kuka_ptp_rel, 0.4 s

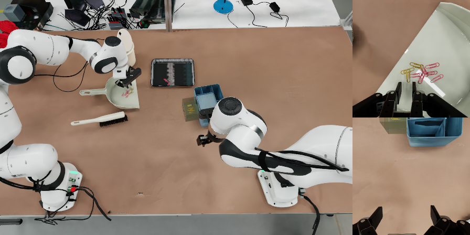R joints 39 -32 33 -161 24 131 42, 113 -196 186, 0 -1 -100, 19 -98 1, 88. L joints 6 40 -36 -113 38 140 82, 527 240 26, -1 0 -100, -71 70 1, 24. Camera -192 -29 1141, 41 -1 -91, -2 -100 0

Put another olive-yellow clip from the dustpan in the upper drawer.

R: GRIP(88.7)
L: PTP_REL {A1 0.34, A2 0.97, A3 -0.28, A4 0.58, A5 0.20, A6 -0.36, A7 1.97}
L: GRIP(24.1)
